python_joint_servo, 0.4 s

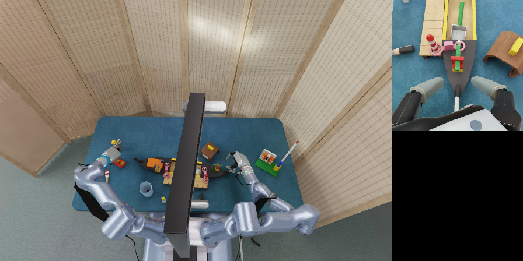R joints 4 -73 54 -125 -14 37 -57, 378 -223 178, 4 66 -75, 100 -8 -3, 37, tips 3 70 132, 5 129 139, -7 87 84, -25 86 81, -44 91 80. L joints -47 -76 39 -44 79 55 -19, 432 492 37, -6 27 -96, 88 -45 -18, 8, tips -1 77 133, 1 110 139, 11 83 87, 29 83 82, 48 89 80. Camera -164 -31 1333, 55 0 -83, 2 -100 2
right.servo_j([0.071, -1.272, 0.939, -2.190, -0.241, 0.643, -0.987])
right.gripper.move(0.037)
right.move_thumb(0.003, 0.070, 0.132)
right.move_index(0.005, 0.129, 0.139)
right.move_middle(-0.007, 0.087, 0.084)
right.move_ring(-0.025, 0.086, 0.081)
right.move_little(-0.044, 0.091, 0.080)
left.servo_j([-0.827, -1.331, 0.682, -0.771, 1.385, 0.968, -0.334])
left.gripper.move(0.008)
left.move_thumb(-0.001, 0.077, 0.133)
left.move_index(0.001, 0.110, 0.139)
left.move_middle(0.011, 0.083, 0.087)
left.move_ring(0.029, 0.083, 0.082)
left.move_little(0.048, 0.089, 0.080)

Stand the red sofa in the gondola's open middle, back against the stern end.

right.gripper.move(0.040)
right.move_index(0.005, 0.128, 0.139)
left.servo_j([-0.884, -1.235, 0.693, -0.895, 1.391, 0.981, -0.317])
left.gripper.move(0.000)
